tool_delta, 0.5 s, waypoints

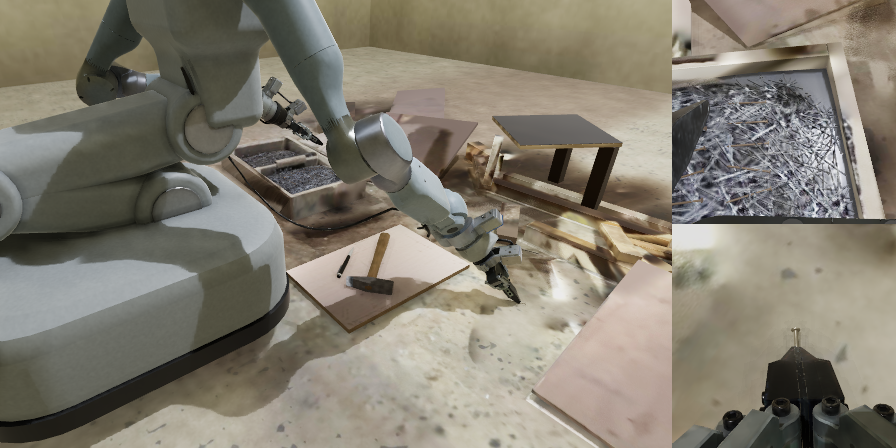R 442 676 803, 64 74 -19, -32 3 -95, 1. L -69 454 1349, 68 61 41, 50 2 -87, 101. Camera 685, 0 50 87, 100 0 0

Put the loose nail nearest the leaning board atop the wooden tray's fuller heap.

R531482422500500500499 L570468439500501500500
